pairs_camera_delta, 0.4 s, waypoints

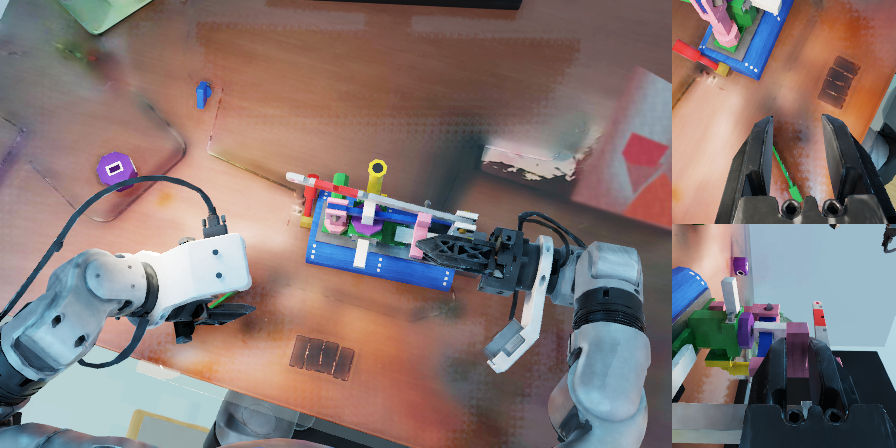R 92 23 846, -98 -19 6, -2 -23 -97, 14. L -94 67 835, 66 7 75, 22 94 -28, 32. Camera 961, 0 -23 -97

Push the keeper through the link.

R: position x=+0 y=+0 z=+0 grip=-14 | L: position x=-109 y=+67 z=+87 rotation rx=+10.9 ry=+9.4 rz=-27.6 grip=+1
